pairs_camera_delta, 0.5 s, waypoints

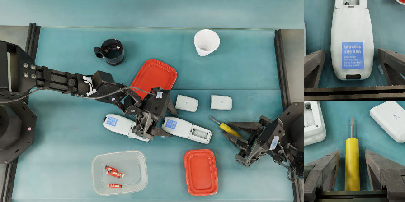R 238 87 831, -71 -36 60, 59 -77 24, 32. L 60 72 835, 71 43 55, -32 90 -28, 65. Camera 835, 0 -29 -96

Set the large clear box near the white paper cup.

R: position x=+0 y=+0 z=+0 grip=+1 | L: position x=+4 y=-3 z=-7 rotation rx=+0.4 ry=+1.0 rz=-0.3 grip=+1
